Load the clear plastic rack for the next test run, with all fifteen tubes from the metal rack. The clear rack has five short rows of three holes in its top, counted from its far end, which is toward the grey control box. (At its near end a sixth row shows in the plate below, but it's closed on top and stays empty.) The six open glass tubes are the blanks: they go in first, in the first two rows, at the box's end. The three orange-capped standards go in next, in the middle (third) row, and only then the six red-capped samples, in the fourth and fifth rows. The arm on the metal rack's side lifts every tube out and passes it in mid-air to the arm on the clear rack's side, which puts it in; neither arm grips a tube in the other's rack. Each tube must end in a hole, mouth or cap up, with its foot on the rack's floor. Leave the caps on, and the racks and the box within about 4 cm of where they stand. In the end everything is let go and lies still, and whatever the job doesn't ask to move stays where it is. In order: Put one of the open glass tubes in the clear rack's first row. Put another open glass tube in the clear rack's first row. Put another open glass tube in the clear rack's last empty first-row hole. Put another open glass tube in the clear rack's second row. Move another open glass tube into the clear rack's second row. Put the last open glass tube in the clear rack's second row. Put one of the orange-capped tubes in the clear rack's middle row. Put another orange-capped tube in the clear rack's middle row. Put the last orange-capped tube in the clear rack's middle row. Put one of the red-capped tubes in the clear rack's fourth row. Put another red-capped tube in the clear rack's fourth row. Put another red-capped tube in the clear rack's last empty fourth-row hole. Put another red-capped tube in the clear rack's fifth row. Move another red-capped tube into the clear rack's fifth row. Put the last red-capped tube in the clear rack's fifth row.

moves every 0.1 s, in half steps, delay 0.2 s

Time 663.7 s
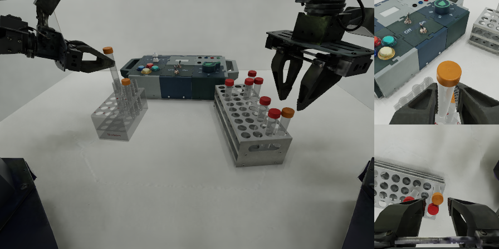C537 R546544322502600497466503594034 L460540362574542553559497420015

R500512500 L504564501
R500512500 L503562505502500500490
R500512498 L505546505
R500512500 L507532504
R500512500 L508510508503504503490
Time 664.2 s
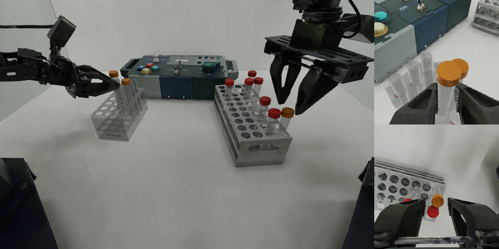C537 R546547322502600497466503594034 L459554361573543553560496420015

R500510500 L508496510503504507490
R500508500 L508492510500504508490
R500506498 L506490510500504510490
R500504500500500500477 L506490508503504507514
R500502500500500500477 L506490508505504505509
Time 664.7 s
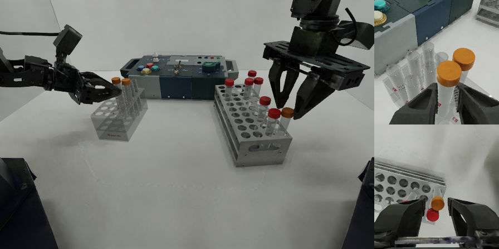C537 R546549322502600497466503594034 L459557362571547552561496421015

R500500500500500500486 L506490508506504501506
R500500500500500500491 L507490506504504501500
R500500500500500500491 L507490506504504501500
R500500500500500500491 L505494505
R493484505502500502490 L495496497
